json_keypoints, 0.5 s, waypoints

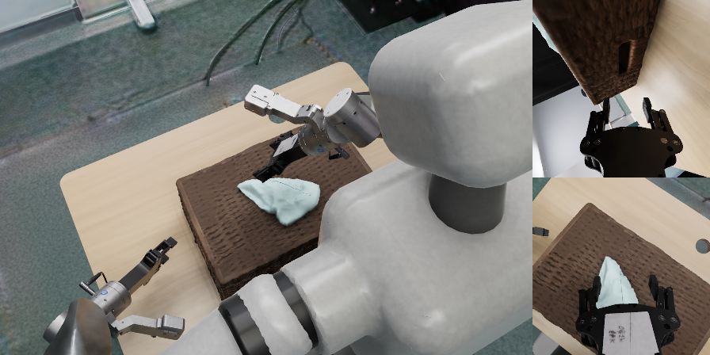R 383 32 214, 48 37 -80, 61 -79 -1, 69. L 357 279 84, 49 -77 -42, 0 47 -88, 48. Camera -159 295 1100, 48 -23 -84, -45 -89 -2
{"right": {"points": [325.8, -12.9, 309.5, 355.8, 66.7, 214.0, 409.8, -3.7, 213.5]}, "left": {"points": [298.4, 370.7, 133.6, 357.0, 294.9, 53.8, 357.3, 262.5, 113.8]}}

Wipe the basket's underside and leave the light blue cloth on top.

{"right": {"points": [322.2, -22.6, 324.8, 353.8, 57.9, 230.3, 408.5, -13.3, 230.6]}, "left": {"points": [298.6, 370.8, 133.7, 357.0, 295.2, 53.3, 357.4, 262.3, 114.2]}}
